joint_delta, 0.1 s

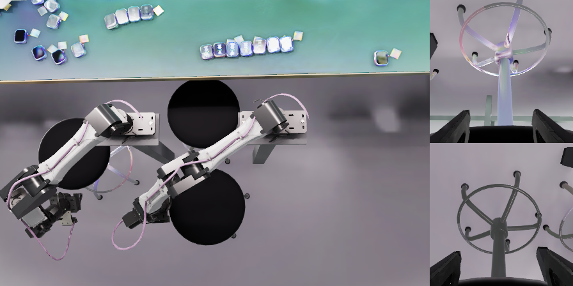R joints 122 193 144 -44 -1 29, -253 165 408, 1 -6 -100, 100 6 1, 68. L joints 133 184 117 -40 17 -45, -213 534 409, 40 -1 -92, -1 100 -1, 49. Camera -251 -121 1783, 18 6 -98, 0 -100 -6

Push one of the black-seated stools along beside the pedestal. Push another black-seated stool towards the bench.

R511458406566502516499 L477494470519513487499
